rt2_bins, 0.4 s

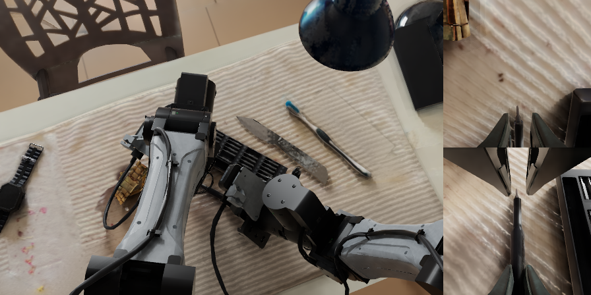R 321 -4 17, 60 51 -62, 65 -76 0, 11. L 384 49 28, 7 4 -100, 64 -76 1, 18. Camera 159 71 824, 30 -11 -95, -35 -94 0

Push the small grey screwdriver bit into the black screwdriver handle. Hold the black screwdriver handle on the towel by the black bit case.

0 128 128 128 128 128 128 255 133 132 145 128 128 128 209
